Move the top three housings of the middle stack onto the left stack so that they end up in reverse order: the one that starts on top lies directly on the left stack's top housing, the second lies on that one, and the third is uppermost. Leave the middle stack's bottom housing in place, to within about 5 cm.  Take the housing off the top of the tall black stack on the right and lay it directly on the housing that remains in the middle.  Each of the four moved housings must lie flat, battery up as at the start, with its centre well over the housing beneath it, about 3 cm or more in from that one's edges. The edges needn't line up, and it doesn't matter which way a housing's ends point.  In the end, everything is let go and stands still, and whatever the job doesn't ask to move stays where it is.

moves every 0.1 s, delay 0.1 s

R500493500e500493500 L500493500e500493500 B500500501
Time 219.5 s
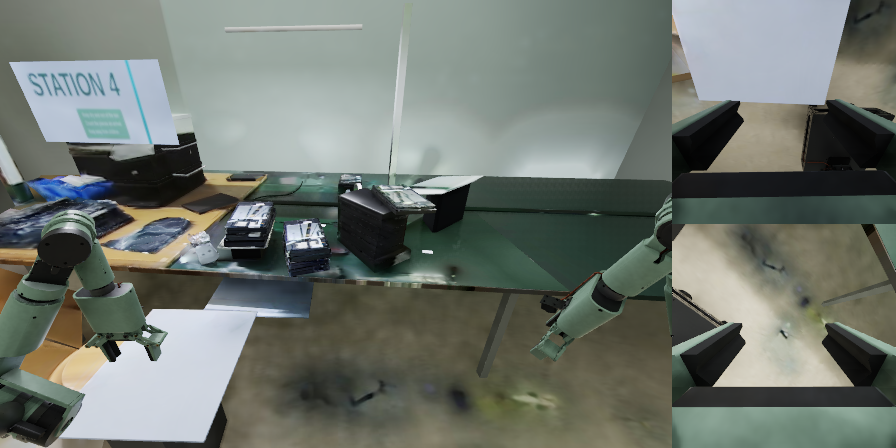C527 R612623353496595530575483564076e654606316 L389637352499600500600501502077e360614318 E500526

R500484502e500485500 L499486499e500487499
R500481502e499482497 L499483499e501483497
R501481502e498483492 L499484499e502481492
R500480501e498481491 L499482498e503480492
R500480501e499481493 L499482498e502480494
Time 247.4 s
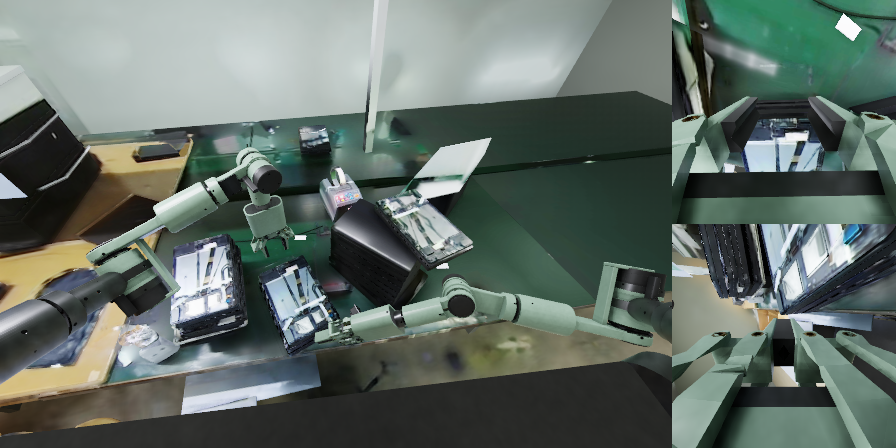C548 R484672310412548497548588502000e635629299 L449673377500600501588500548051e396601322 E494548

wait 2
R500504501500501500500 L500504499
R500509501500502500500 L500509498500499500500
R499518501500502500500 L501518496
R499525502500502500500 L502525495
R498522505e494507489 L503522493
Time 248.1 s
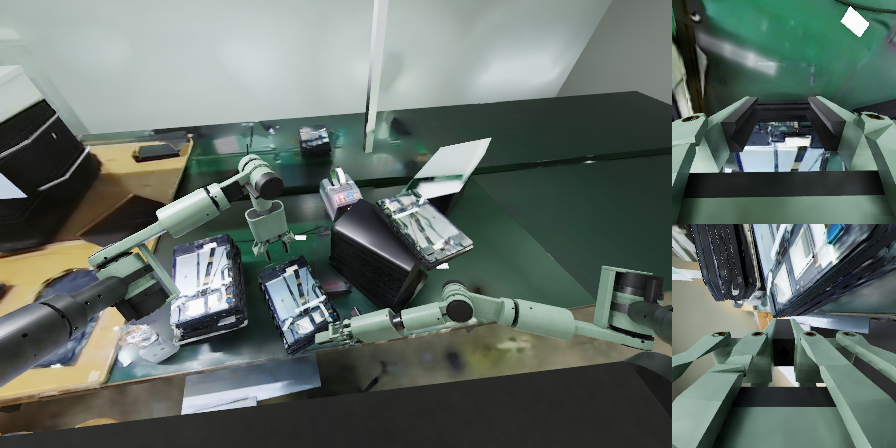C548 R484677311412548499548588501000e635630298 L450678376500600501587499549051e396602321 E494548

R496516507e492507490 L504517492
R495507507 L505509491
R494501508 L505502491
R495499508 L505499492
R495498508 L504498492
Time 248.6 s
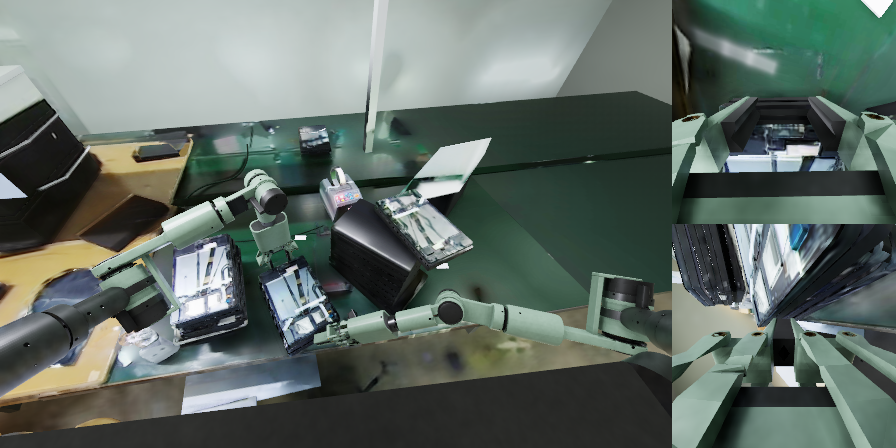C548 R483683313413548499548587500000e632632296 L451684373500600501587500549051e397606318 E494548

R497495506e495503496 L503495494e496496503
R498491505e497503495 L503492495e496494505
R499483504 L502484496
R498475504 L502478497
R498478505 L502481498
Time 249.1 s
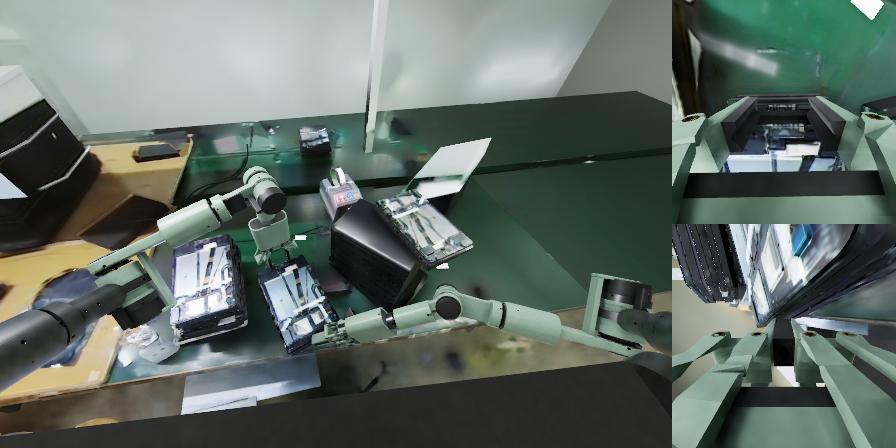C548 R482678312413549496549587499000e631632296 L451678372498600503588500548051e395604319 E494548

R499484504 L502486498
R499491504 L502493498
R499496504 L502498498
R499497503 L502500497
R499497504 L502500497
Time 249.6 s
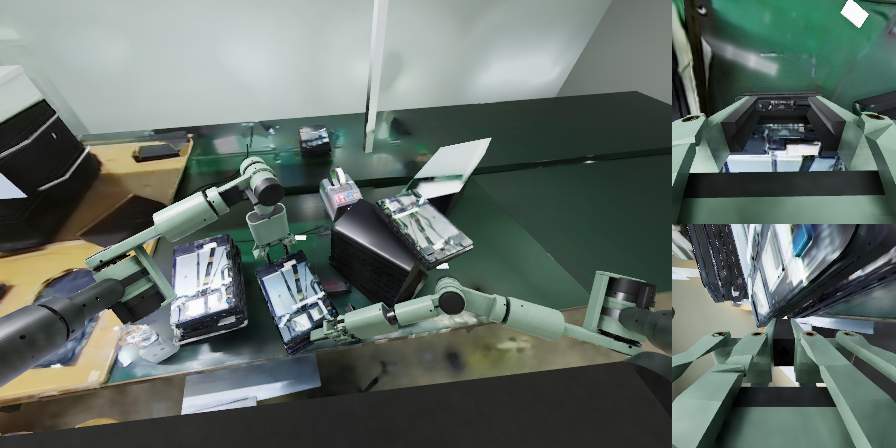C548 R482675312413549497549587500000e630632296 L451674372498600503588500548051e395602321 E494548

R499497504 L503500497
R499497504 L502500498
R499498504 L502500498
R499498503 L503500497
R497490503 L501492497
R495482504501502500500 L499484498
R491467504 L496470499499500499500
R487456504501503501500 L495459499499502499500
R485450504501503501500 L493452500
R485448504501503501500 L492450500499502500500
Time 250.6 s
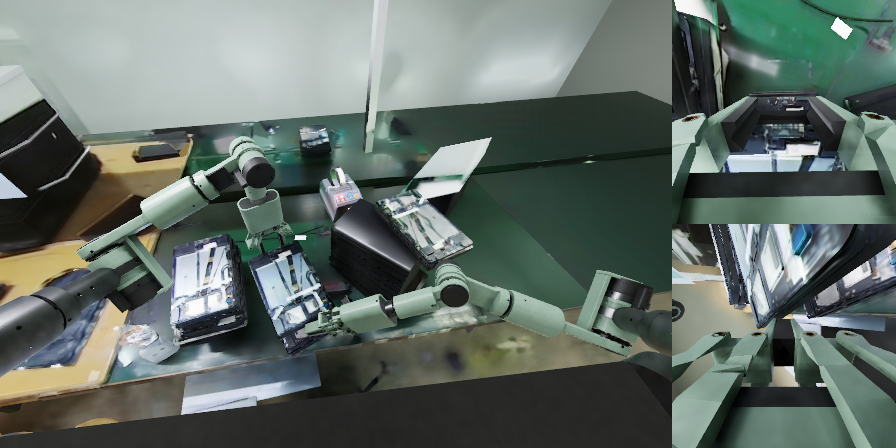C548 R478659312414550499550586497000e624634297 L448657373499600502588500547051e391597324 E494548

R476455505502503501500e463508503 L486458501499502500500
R469465504502503501500e454509500 L479467501500502500500
R457479504501504501500 L466482501500503499500
R447489505501504501500 L457493502499502499500
R442494505500504501500 L452499501499502500500
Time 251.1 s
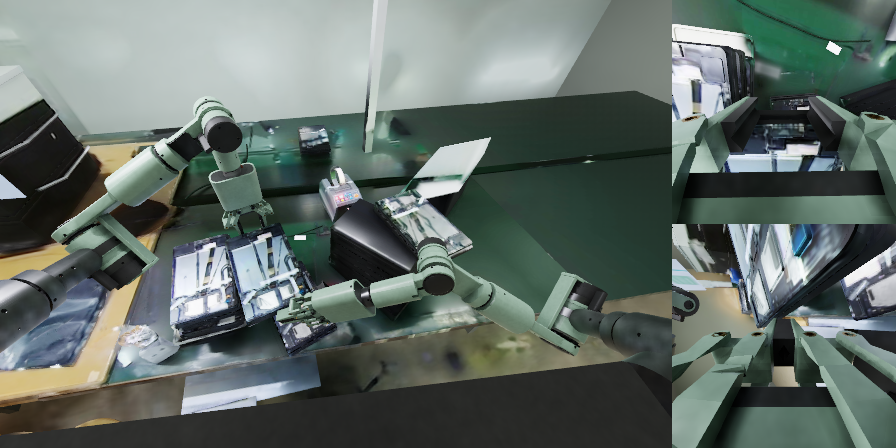C548 R459644312413550504550587496000e601637298 L433643375499600503591500541051e381591327 E494548

R441495504501504501500 L452500501499502500500
R441495504501504501500e440498489 L450501501499502500500
R440495504501504501500e442494490 L450501501499502500500
R444497504500504501500 L453502501499502499500
R447499505501504501500 L456503501499502499500
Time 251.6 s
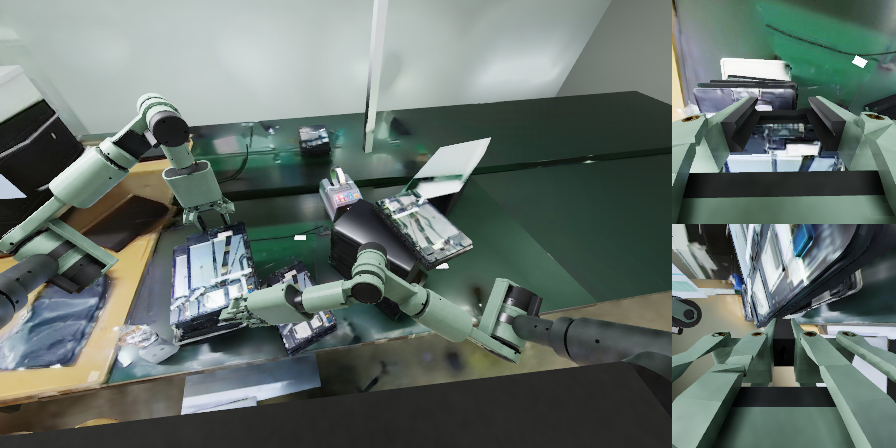C548 R429644313414550509549587493000e574636295 L408643377499600503594500535051e364591323 E494548

R462505504501503501500 L469510500e482505489
R476510503e485492507 L480515499e491509490
R490512503e498495511 L492516498
R497510502 L498514499
R502506498 L499509503
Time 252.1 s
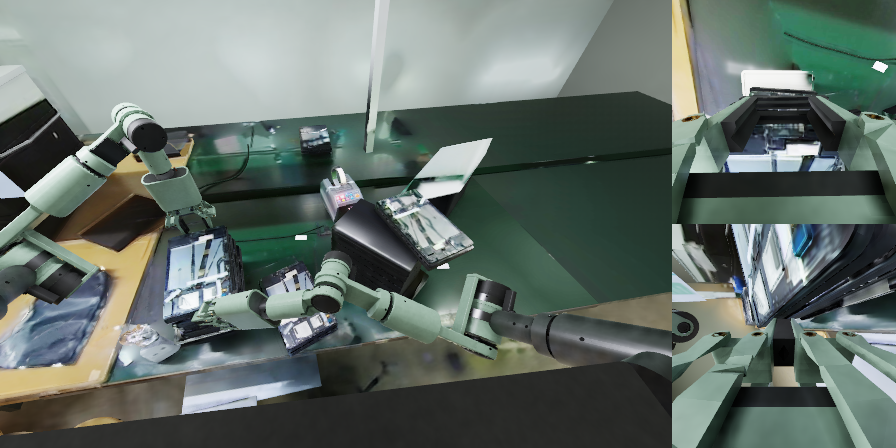C548 R418650314414549512548587492000e564633296 L398649378500600503594500533051e357593319 E494548

R503502495 L498505506
R504500492e505500505 L498501509
R504501489e505499507 L497500511
R503501492 L497500509
R502500495 L498500506
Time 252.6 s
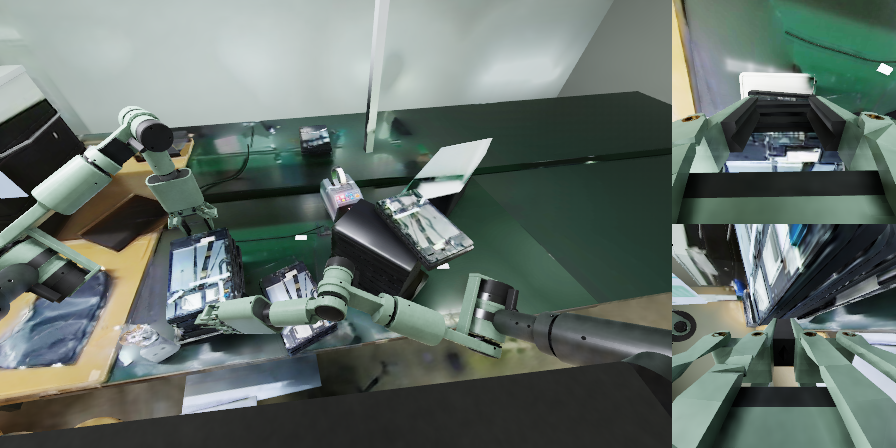C548 R419650313413548514547588492000e567633296 L397651381500600500594500534051e357592320 E494548

R502500498 L499499503
Re500498505
Re500498505
hold
hold
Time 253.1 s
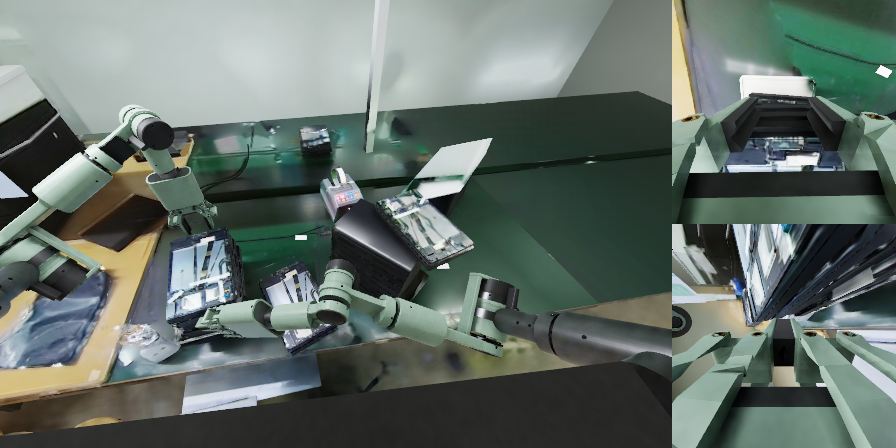C548 R420651311414548514548587492000e567633297 L397651382500600500594500534051e358591321 E494548

hold
R500492499 L500493501
R500485498 L499486501
R509479498 L507478501
R519475498 L515474501
R537483498500498500500e529500520 L529481500500498500500
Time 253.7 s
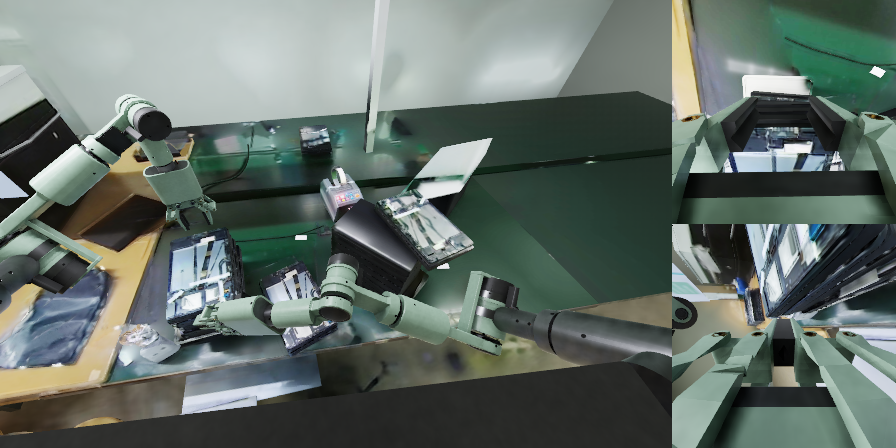C548 R422643310413548514548588493000e569633298 L398645382500600500594500534051e360589322 E494548

R551492499500496500500e546502523 L542491497500496500500
R560500501500496499500 L550497495500496500500
R562501500500496499500 L552498495500497500500
R564502501500496499500 L552499495500497500500
R564502500500496500500e565499500 L552499494500496500500
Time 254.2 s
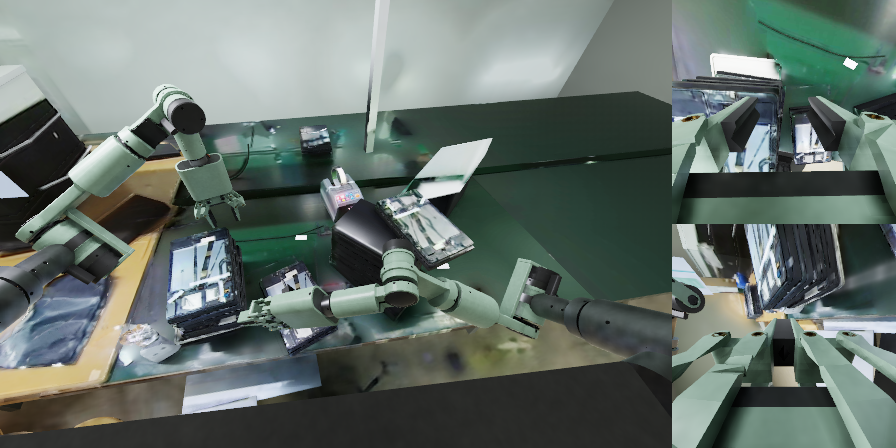C547 R459639309413548506548588497000e602633307 L430641379500600500591500542051e382588326 E494548

R559507501500496500500e564497493 L548504494500496500500
R554512500499497499500 L544510495500497500500
R541528501499497499500 L531526496500497500500
R529542501 L521539497
R521553501499498499500e533497482 L511550496500497500500
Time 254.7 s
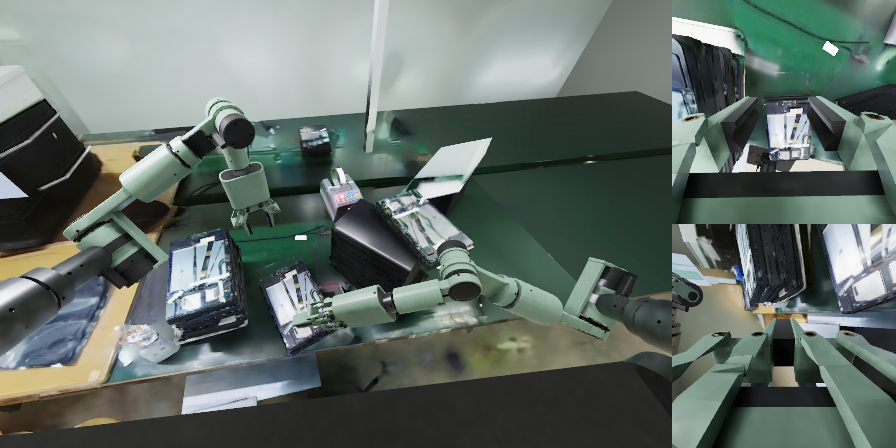C548 R477649309412548502548588500000e624631303 L444651378500600500588500547051e391592327 E494548

R515555501 L508554497500497500500
R513554500498498500500 L506555496
R513551500 L507552497500498500500e511522485
R510537502e507499496 L505538498
R506524501500499500500e502502492 L504525497
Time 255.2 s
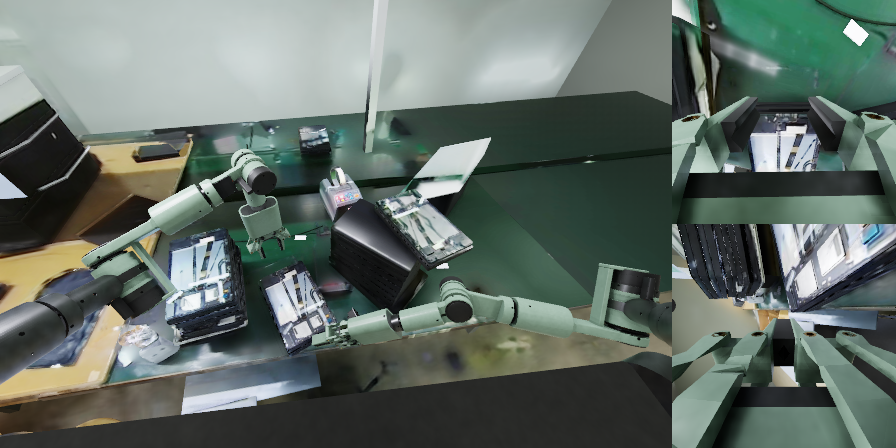C548 R484676310413549499549587501000e634629299 L447678376500600500586500550051e394602321 E494548

R503511500 L502511499
R501503500 L500502500
hold
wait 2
R499504500499501500500 L502504500
R499508500500502500500 L504508500
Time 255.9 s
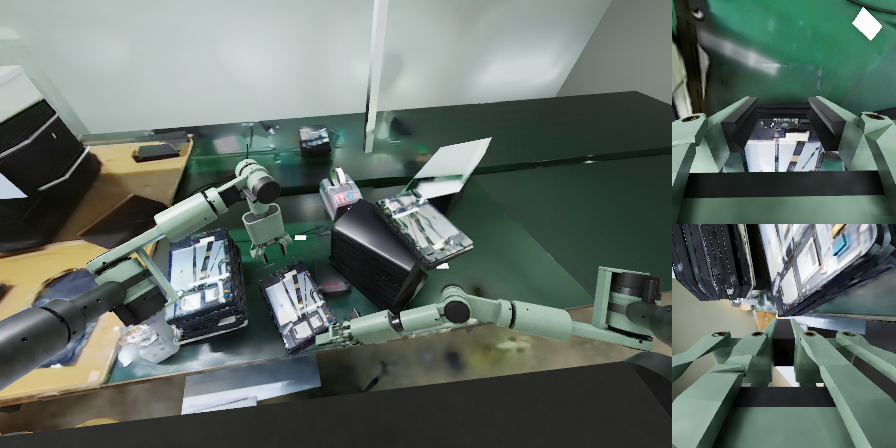C548 R484679310412548498548588501000e634630297 L447680377500600501586500551051e396604319 E494548

R498516500 L506516499
R498522501500502500500e493509484 L506522499
R497521503e492509483 L505521497
R497518503 L504518495
R496511506 L505511492
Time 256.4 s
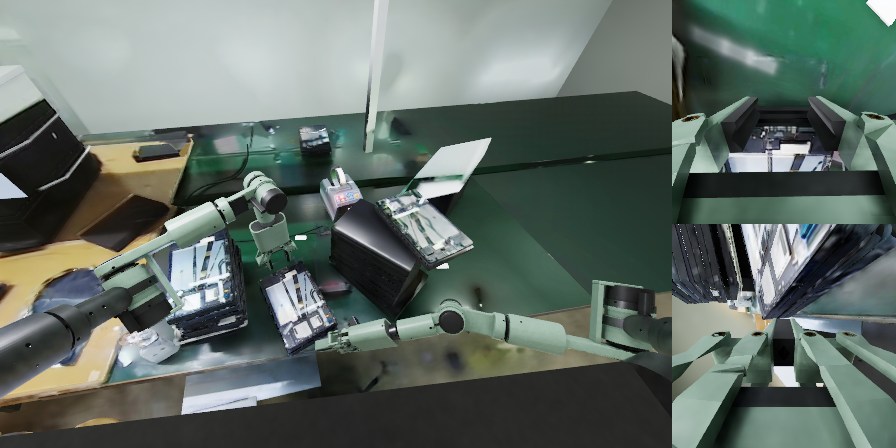C548 R483689311412548500548588500000e632633292 L450690376500600501586499551051e398606318 E494548

R495503508 L505504491
R496500508e492505493 L505500492e497499500
R496499507e492505491 L504500492e496498501
R496499505 L503499493
R496498506 L504498493
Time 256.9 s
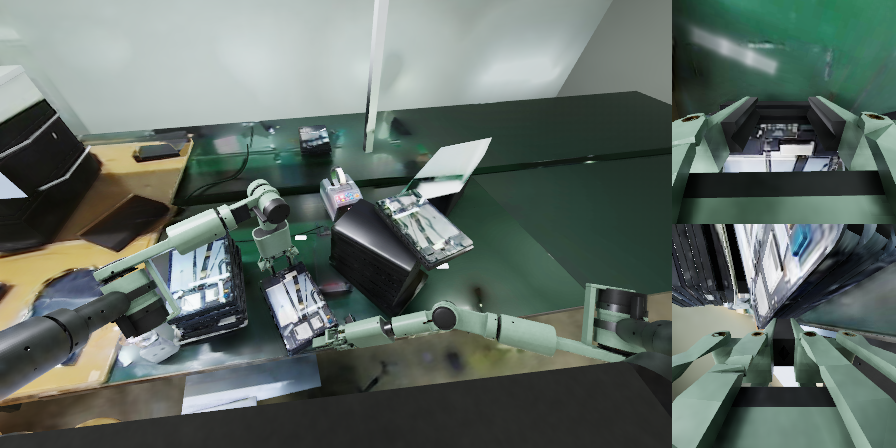C548 R481690312413549499549587500000e629635291 L451690373499600502587500550051e397607317 E494548

R497494505 L503494495
R499489504 L503491496
R500482504 L504484496
R499476505e502500498 L503478498
R499480505e501500496 L503482498
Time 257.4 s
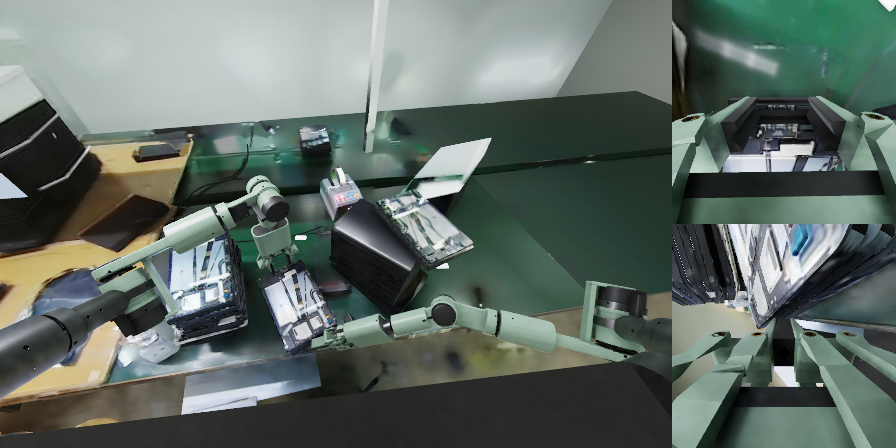C548 R481686312413549497550587499000e629634292 L451685372498600503587500549051e397607317 E494548

R499485505 L502487498
R500491504 L502494497e497494505
R499496504 L503498497e498495503
R499498504 L502500498
R499497504 L502500498
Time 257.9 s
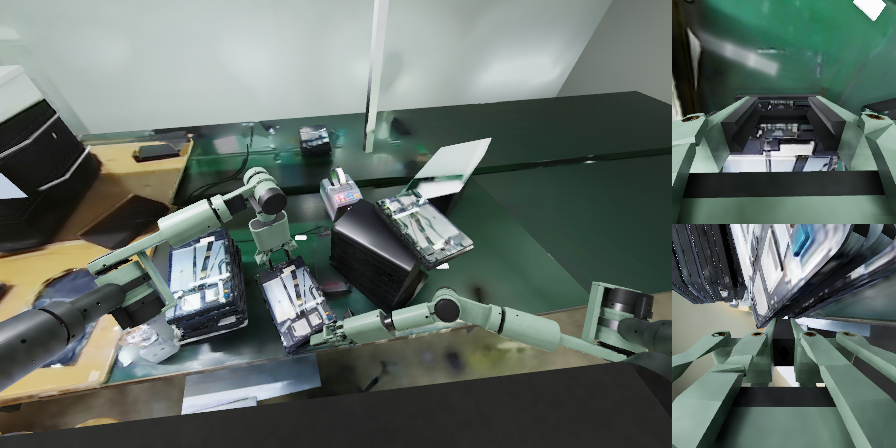C548 R481682312413549497549587500000e629634292 L451681372498600502587500549051e395604319 E494548

R499497504 L503500497
R499497504 L503500497
R499497504 L502500497
R499497504 L502500497
R498490504 L502492498499500500500
R497483504500502500500 L502485498
R496469504 L501471498
R495457504501502501500 L501459499499500499500
R494451505502503501500 L501453500
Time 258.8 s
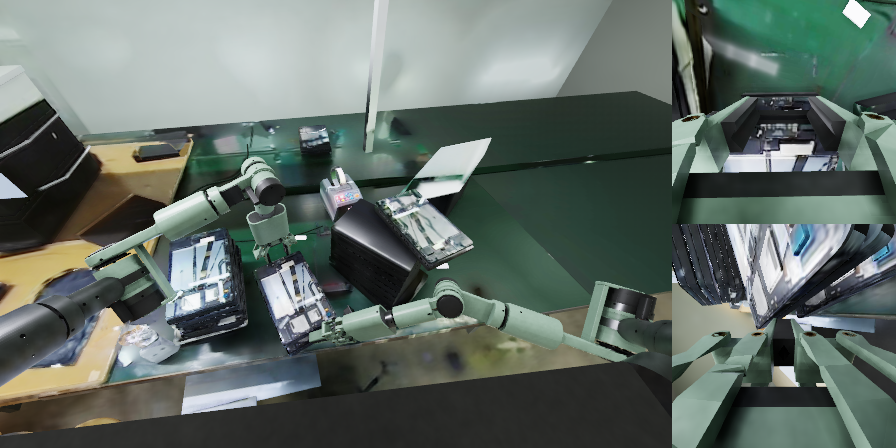C548 R480673311413550498550587498000e628635292 L451672372498600502588501548051e395601322 E494548

R494449504 L500451499500501499500
R494448504501502501500 L500450499
R493447504e478504504 L500450499500501500500
R489452504502502501500e470505504 L496454500499502500500
R485457504501503501500 L492458500
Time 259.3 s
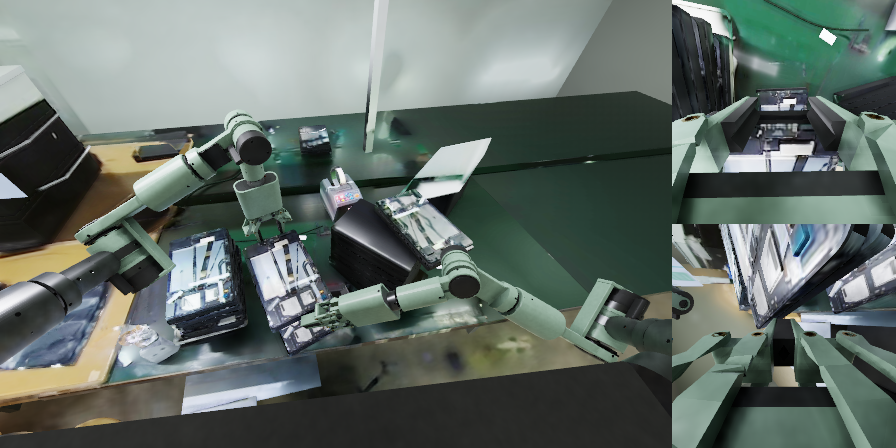C548 R477648311413550501550587497000e620636294 L450647373498600502589500546051e393591328 E494548

R471470505501504501500 L479472501500501499500
R458482506501504500500 L468485502500502499500
R449490506501504500500 L459495502499502500500
R444493505501504501500e441503491 L455499502499502500500
R445496506501504501500e444501488 L453500502499501499500
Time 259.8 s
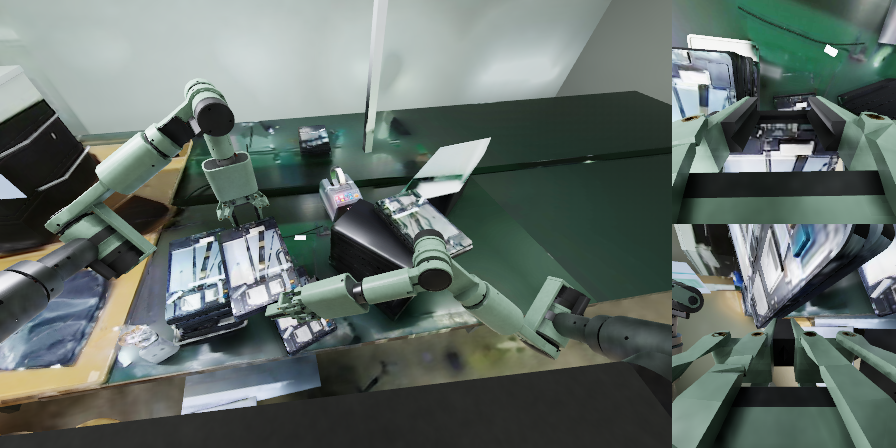C548 R455637312414550506550587495000e593637296 L432636376499600503592500540051e381586329 E494548

R444496505501504501500 L453501502499501499500
R444496505500504501500 L453501502499502500500
R444496505500504501500 L453500502499502500500
R449498505501504501500 L458503501499501500500
R454500505501504501500e467485508 L462505501499501500500e477504489
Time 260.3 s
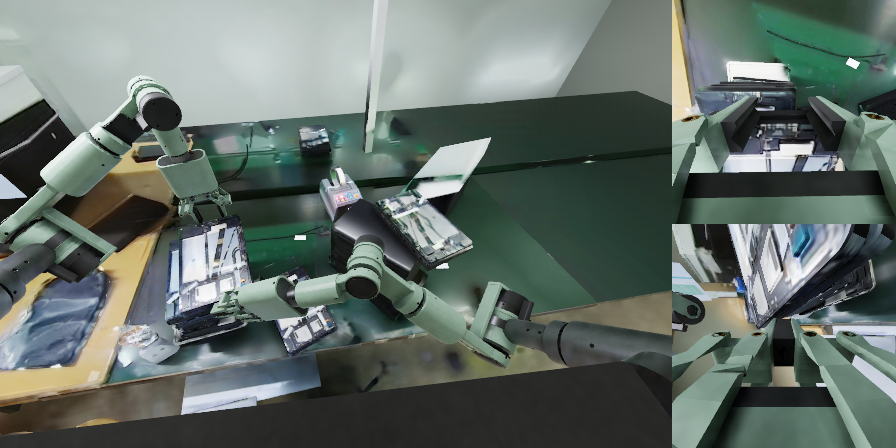C548 R430637313414550511549587492000e570635293 L410636378499600503594500535051e365587326 E494548

R469507504e483489513 L475511500e486508490
R483511505 L486516498
R494512503 L495515498
R499509502 L498512500
R502505498e507499510 L499508504
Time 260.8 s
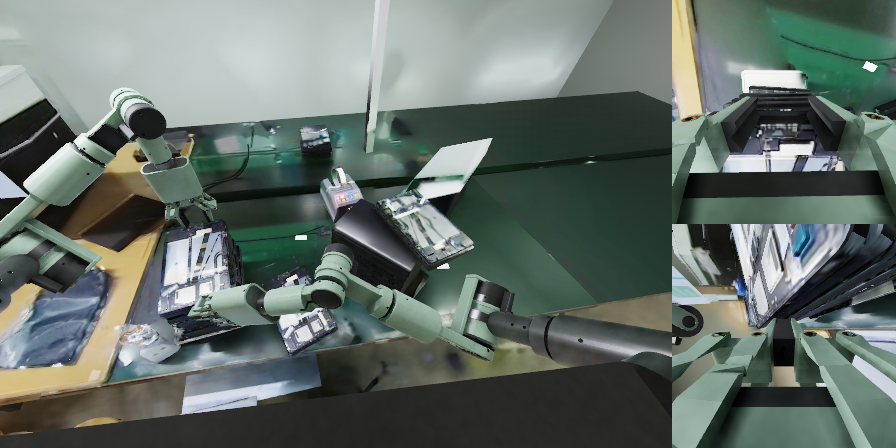C548 R418643314414549514548587491000e563632295 L400643379499600502594500533051e359589322 E494548

R504502495e508498512 L498504507
R504500493 L497501509
R504501490 L496500510
R503500492 L497499508
R502500494e503497509 L498500506
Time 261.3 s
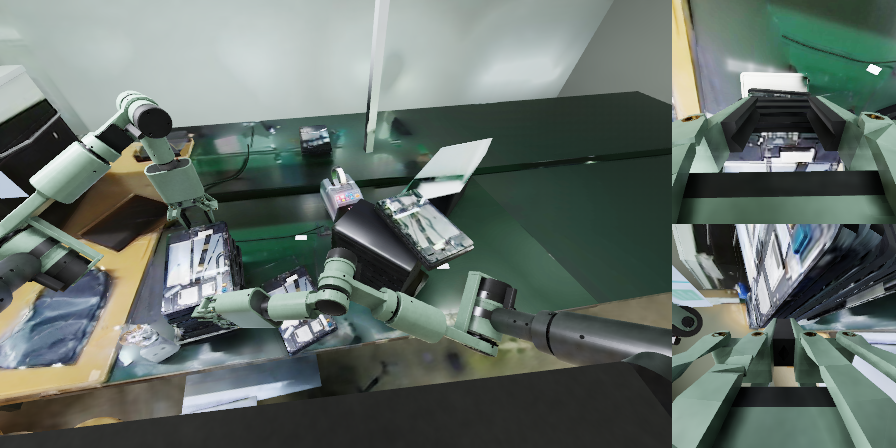C548 R420643313414548516547588491000e565632297 L399645382500600500594500534051e359589323 E494548

R501500497e503496511 L499500503
hold
hold
hold
R505499497 L500494501
R509498494 L500488501
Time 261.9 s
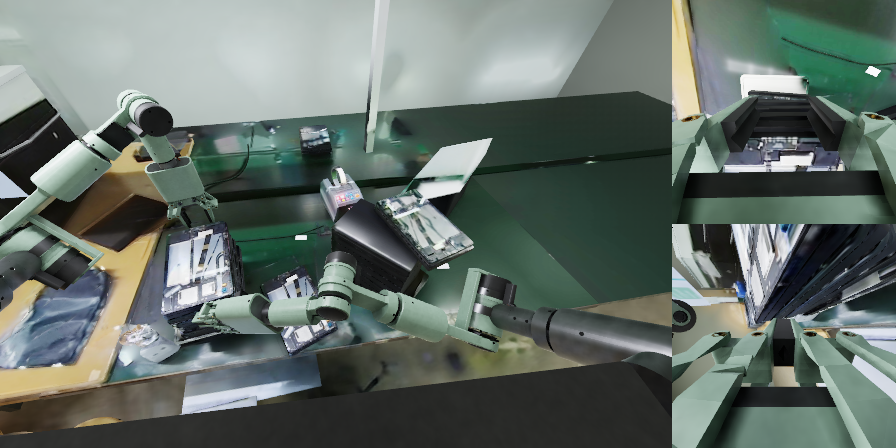C548 R421643311414548516547588491000e567632299 L399644383500600500594500534051e359587324 E494548

R519493492500499499500 L498476500
R528489491499498498500e517499513 L496467498
R538482500498496496500e521492529 L493463492
R544476510498495495500 L490463485
R548475515497495496514 L488465481
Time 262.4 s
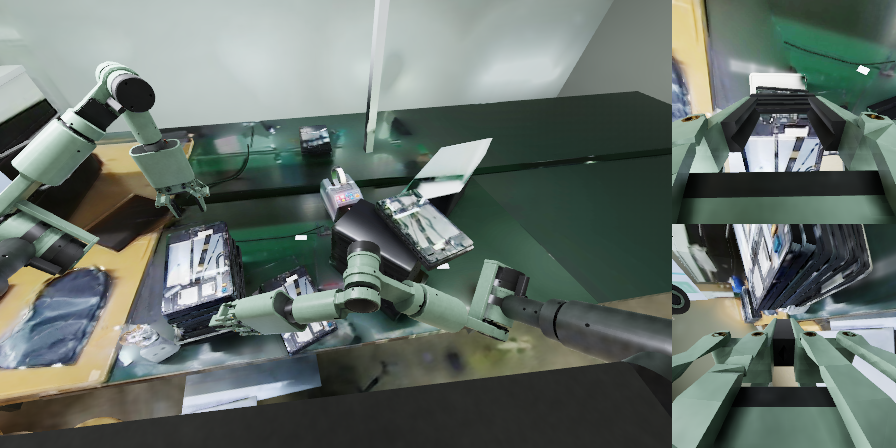C548 R437636310416553510552585491000e576631307 L397628379500600500594500534051e358582325 E494548

R552477515496494496506 L488466479
R555482516496495497509 L491475485
R556485514496496498500 L494484490
R558489513495497500506e550499504 L497492495
R559492512494498501506e554502495 L499497499
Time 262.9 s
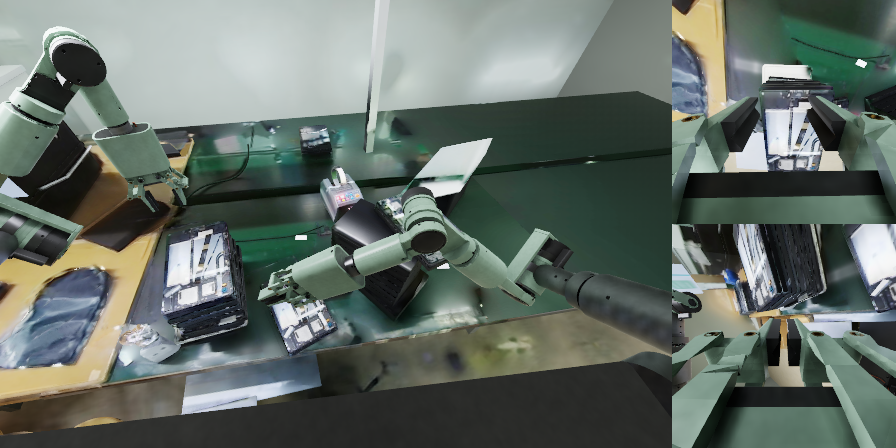C548 R463627316417556500556582490007e595626319 L393618373500600500594500534051e354578325 E494548

R560497511494499501510
R560498511495499502508
R560499511494500502511
R560501510494500503508e561497471
R560503510494500504510e559497462
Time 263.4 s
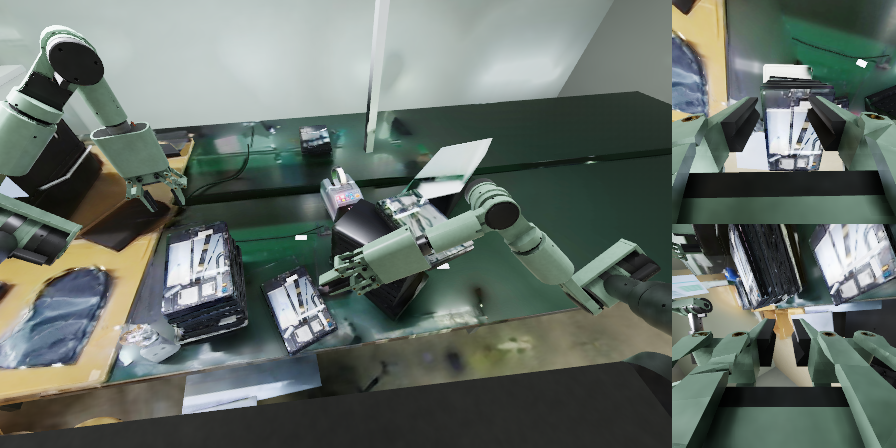C547 R500624321416553491554583485019e632624314 L398617371500600500594500535051e360578324 E494548

R561505509493501503507
R560505509494502504510
R560506509494502505508
R560508509494502505511
R559508510495502505508e532488456
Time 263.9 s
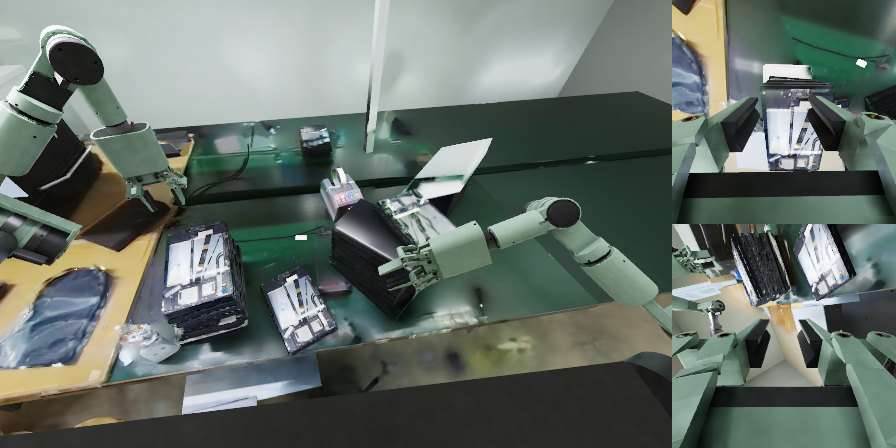C548 R527627326410543488544586475032e655619289 L393617372500600500594500534051e354578325 E494548

R559509510495502505511e525490458
R558510510494503506508
R558510511495504507511
R558511512496503507508
R557512514497504507513
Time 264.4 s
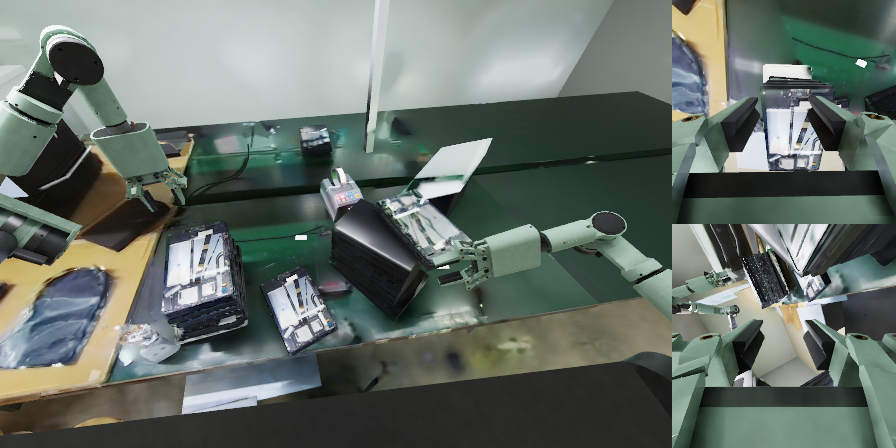C548 R558632332406531489533589468046e666614271 L393617372500600500594500534051e354578325 E494548

R555512516497504507510
R554513519499504508511
R552513522501505509507e493506502
R546513527503506510505e488511510
R540513531505506510500
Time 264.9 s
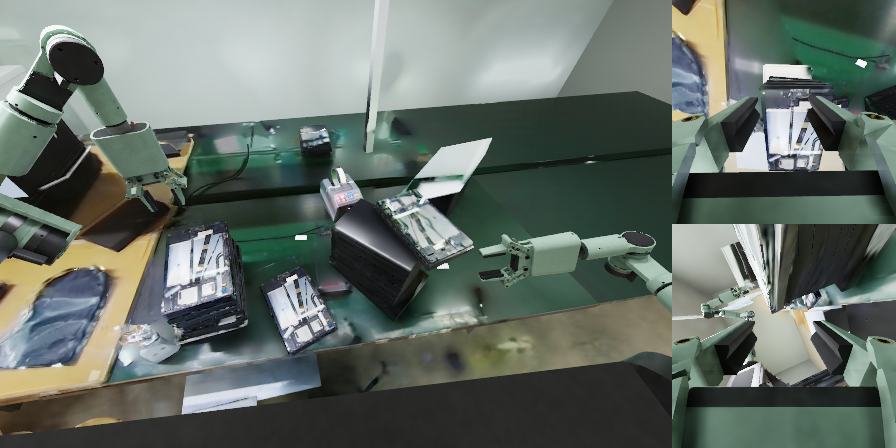C548 R586640343401517498516593467058e665614270 L393617373500600500594500534051e354578325 E494548

R525511539510507509500
R511509546514507508500
R493505547516506506500
R480502546518505505500
R479499534514503503500
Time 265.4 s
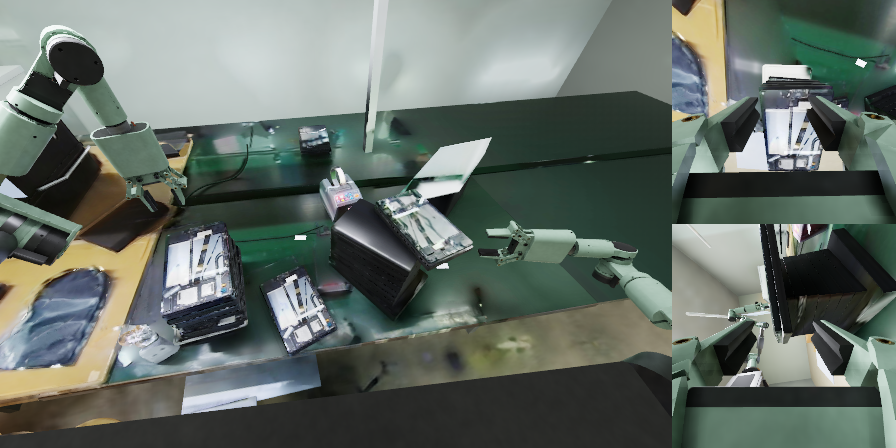C548 R590643366401502512501600493058e656620283 L393617372500600500594500534051e353578325 E494548

R483498521508502501500
R491499509504501501500
R498499503
hold
hold
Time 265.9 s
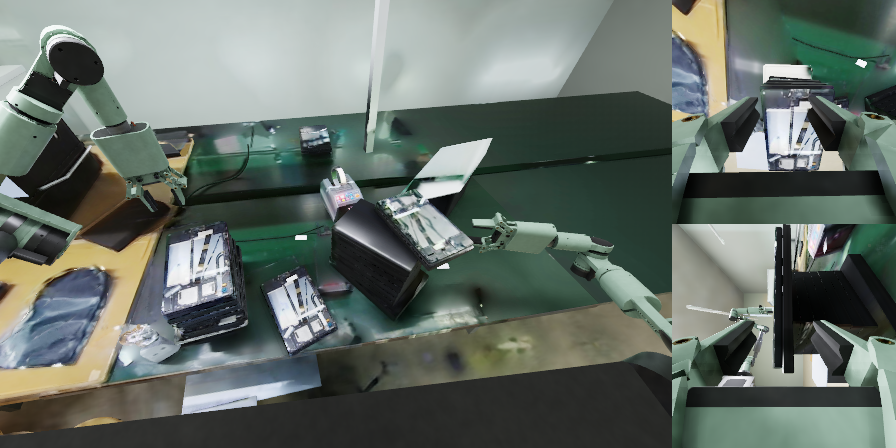C548 R586643371401500514500600500058e650623289 L393617372500600500594500534051e354578325 E494548

hold
R496500500
R491500501
R484500502499500501496
R479500503499500502500
R478500503499500502492
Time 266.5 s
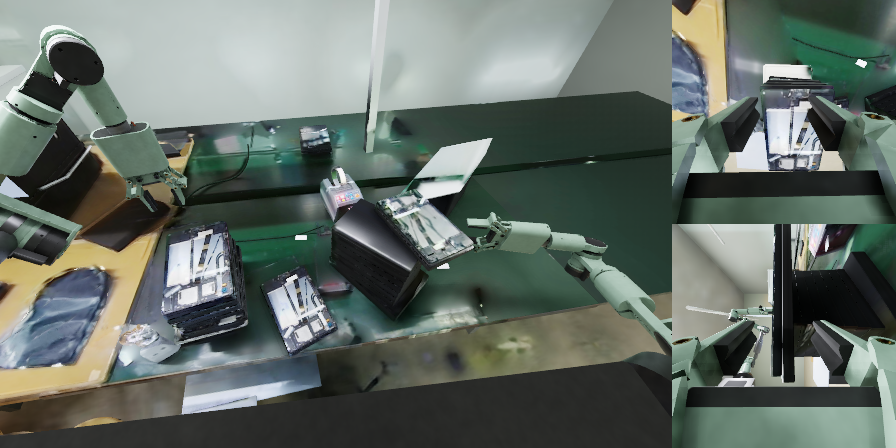C548 R580643372401498514498600500055e648624289 L393617372500600500594500534051e354578325 E494548

R479499503499500501494
R483499502500500500481
R487500501500500500484
R493500501500500500475
R497500500500500500487
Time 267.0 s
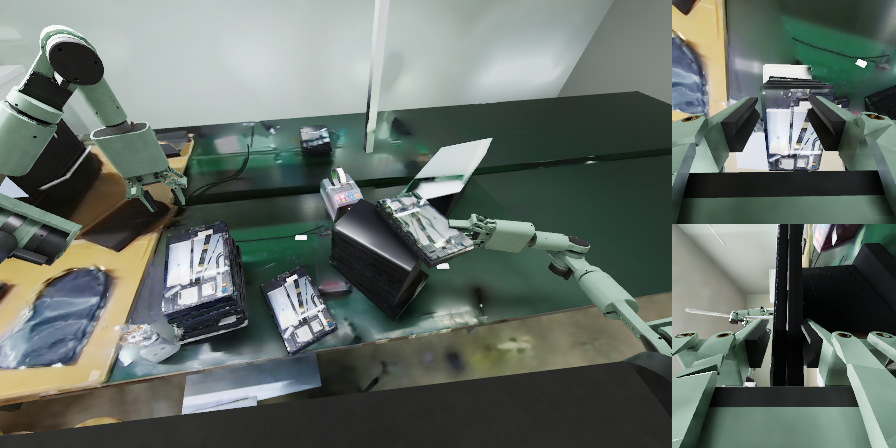C548 R573643374401497514497600499029e645627288 L393617372500600500594500534051e354578325 E494548

R499500500500500500487
R500500500500500499490
R500501500501500499490
R500501500501500500490
hold
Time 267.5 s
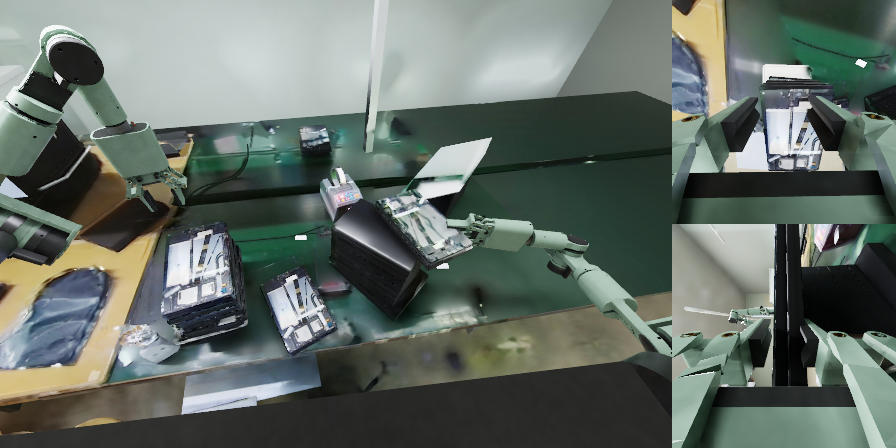C548 R572642374401497514497600499027e644627289 L393617372500600500594500534051e354578325 E494548

hold
hold
R500497500
R500493500
R501487500499500501490
R501482500
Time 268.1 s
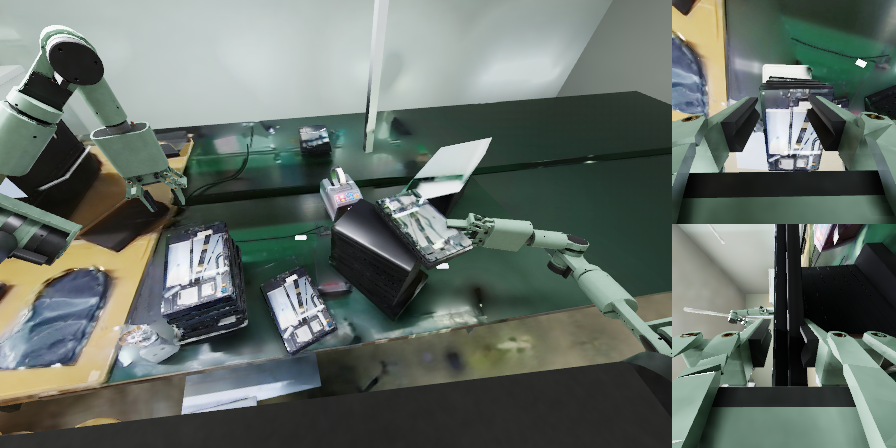C548 R572642373401498514498600498027e645627288 L393617372500600500594500534051e354578325 E494548

R501485500499500502490
R501488500
R501493500
R501497500
hold
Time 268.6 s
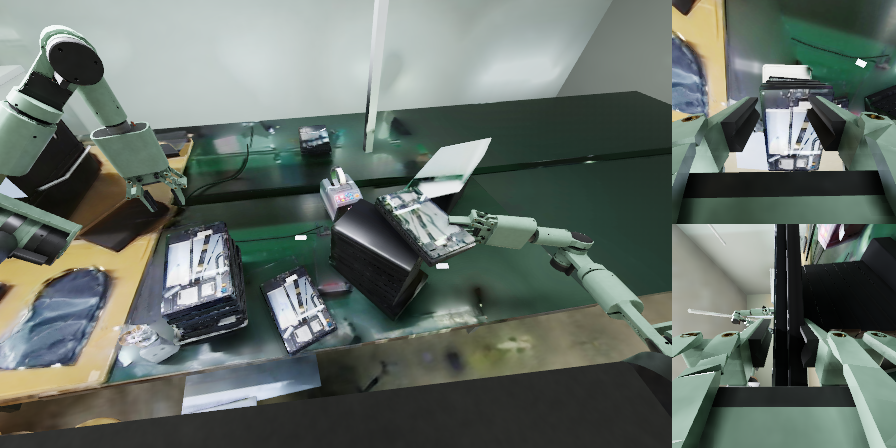C548 R572638373401497514497600497027e646626286 L393617372500600500594500534051e354578325 E494548

R500498500
R500498500
R500498500
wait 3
R496498495
R491497489501500499490
R483496478503500497490
R476496468504500497490
R471496462504500497490
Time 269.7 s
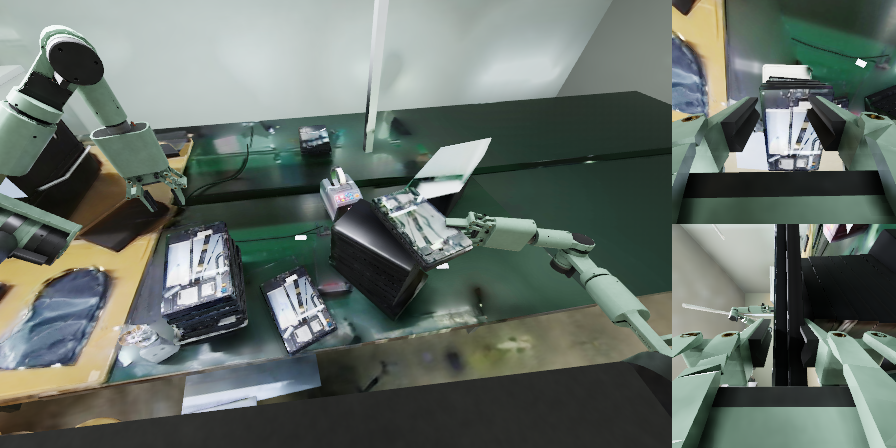C548 R565635365401499514499600501027e647628278 L393617372500600500594500534051e354578325 E494548

R469496461504500496490
R468496461505499496490
R468497461506498497490
R468499462506498498490
R466500462506498498490
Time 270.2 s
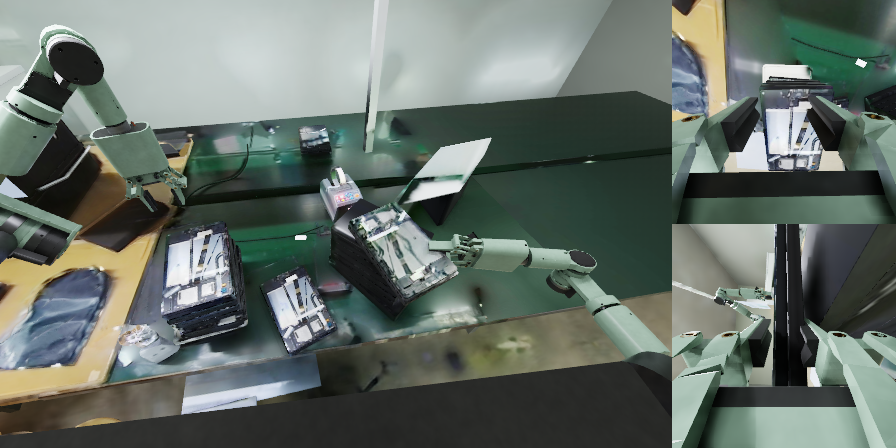C548 R549634345401504511505599511027e644631259 L393617372500600500594500534051e354578325 E494548

R465503463506498498490
R464505465506498498490e480508475
R463510469505498498490e476509477
R461513471505498498490
R461519476504499498490
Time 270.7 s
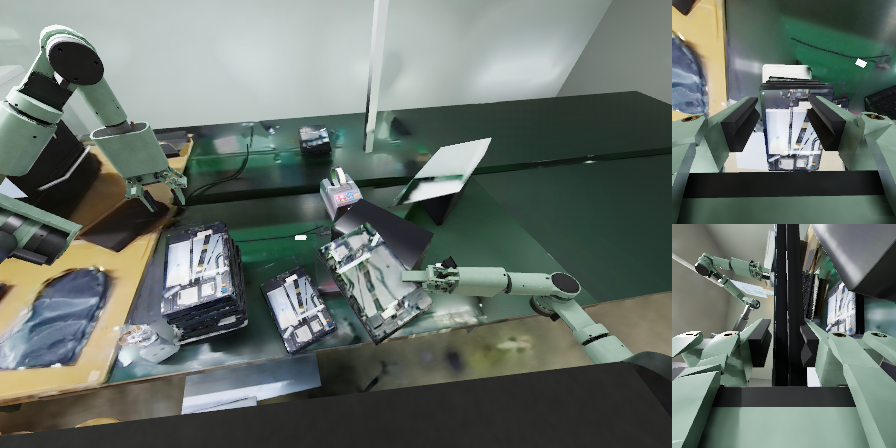C548 R529637328401507508508597522027e635634247 L393617372500600500594500534051e354578325 E494548

R461523481503500498490
R461528487501501499490
R462531491499502499490
R465533497498504498490
R467536502497505498490
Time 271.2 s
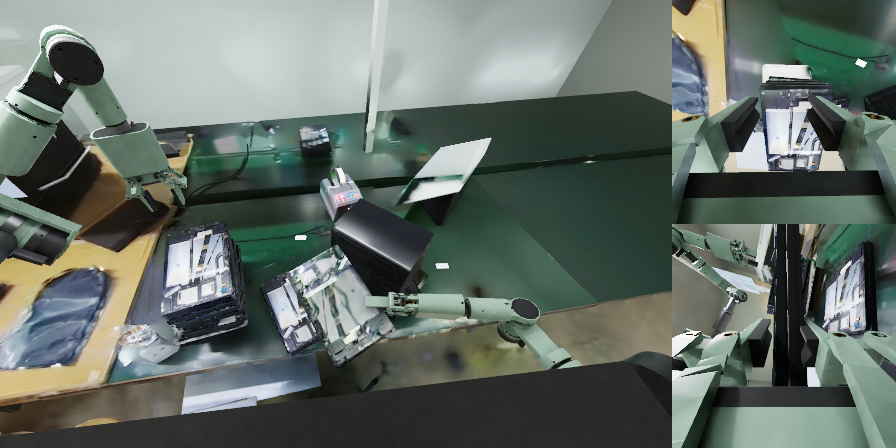C548 R510653321401510511512597523027e621638241 L393617372500600500594500534051e354578325 E494548

R468538506495506498490
R469538509494506498490
R472538511493506498490
R475537512493506497490e467503500
R482532509495505498490e474502501
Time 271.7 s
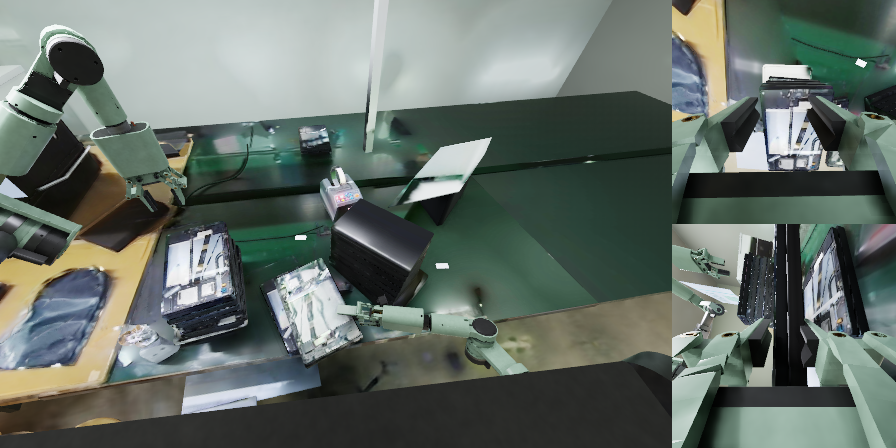C548 R495674327404517521519598510027e607640240 L393617372500600500594500534051e354578325 E494548

R487528505497503499490
R494521503
R497516501
R499510500
R499505499
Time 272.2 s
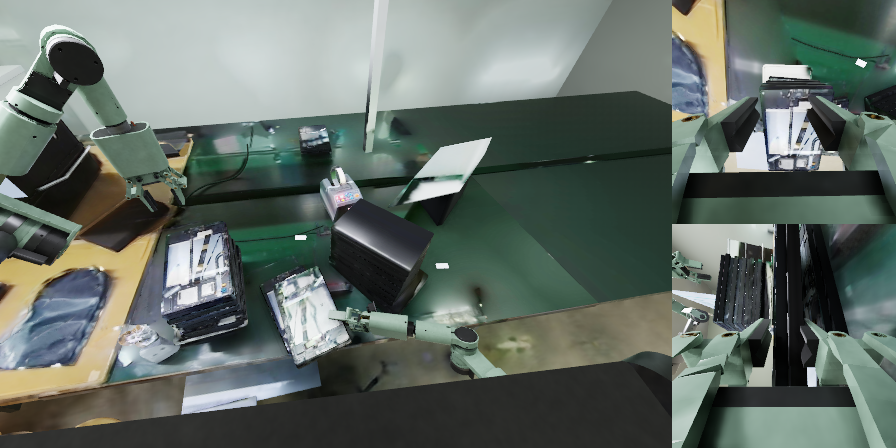C548 R492684329404517523520598508027e600641242 L393617372500600500594500534051e354578325 E494548

R500502500
hold
hold
hold
R500500499500500500514
R500500499500500500508
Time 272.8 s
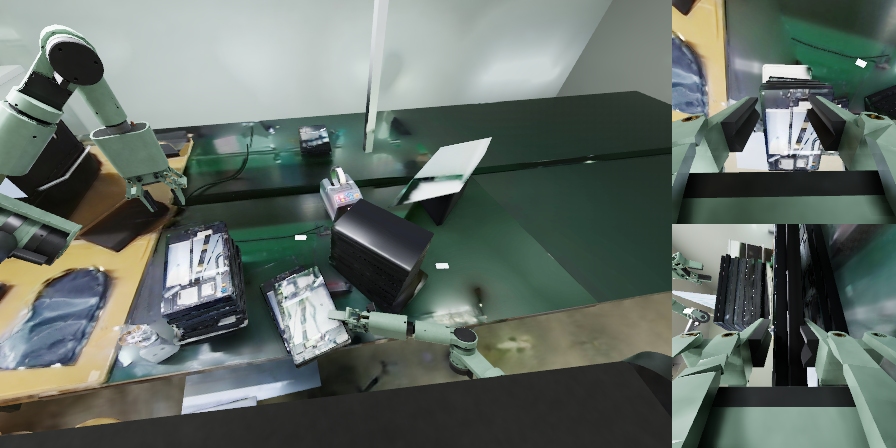C548 R492684329404517523519598508027e600641242 L393617372500600500594500534051e354578325 E494548

R499500500501500499507
hold
R498499500502500495507
R498500500503500491507e513499498
R498500500505500488512e516499498
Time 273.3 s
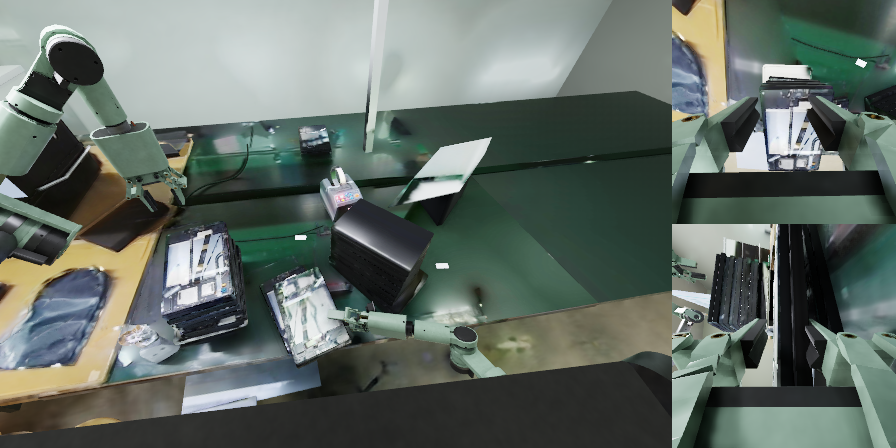C548 R491684329406523524526596510039e601641241 L393617372500600500594500534051e354578325 E494548

R498502500507500485508
R498501500508500484510
R499502500508500484506
R501501502506500489506
R503501503504500493500
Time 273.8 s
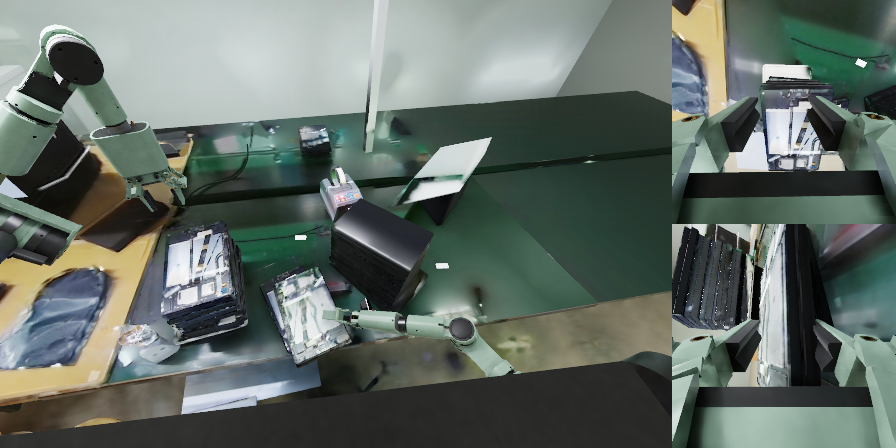C548 R490685329414544528549585520050e605641241 L393617372500600500594500534051e354578325 E494548

R505503503502500496500
R506505503
R505508502
R504509502
R506507503
